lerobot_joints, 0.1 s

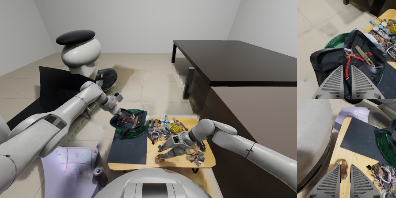R joints -32 -50 -44 -103 -10 -8 58, 428 -55 53, 9 57 -82, 93 24 27, 28. L joints 4 27 36 -59 1 50 -53, 688 206 108, 35 -33 -87, -69 -73 0, 22. Base. Camera 39 26 738, 81 0 -58, 0 -100 1
{"right_j1.pos": -32.2, "right_j2.pos": -49.7, "right_j3.pos": -43.6, "right_j4.pos": -102.7, "right_j5.pos": -9.7, "right_j6.pos": -7.6, "right_j7.pos": 58.0, "right_grip.pos": 23, "left_j1.pos": 3.6, "left_j2.pos": 27.3, "left_j3.pos": 36.3, "left_j4.pos": -59.2, "left_j5.pos": 0.9, "left_j6.pos": 49.7, "left_j7.pos": -52.5, "left_grip.pos": 18, "forward.pos": 0.0, "left.pos": 0.0, "turn_left.pos": 0.0}

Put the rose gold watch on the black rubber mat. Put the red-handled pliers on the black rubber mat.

{"right_j1.pos": -31.4, "right_j2.pos": -48.5, "right_j3.pos": -44.3, "right_j4.pos": -99.2, "right_j5.pos": -9.8, "right_j6.pos": -5.0, "right_j7.pos": 58.0, "right_grip.pos": 24, "left_j1.pos": 3.5, "left_j2.pos": 26.8, "left_j3.pos": 36.3, "left_j4.pos": -57.8, "left_j5.pos": 0.9, "left_j6.pos": 48.5, "left_j7.pos": -52.1, "left_grip.pos": 19, "forward.pos": 0.0, "left.pos": -0.1, "turn_left.pos": 0.0}
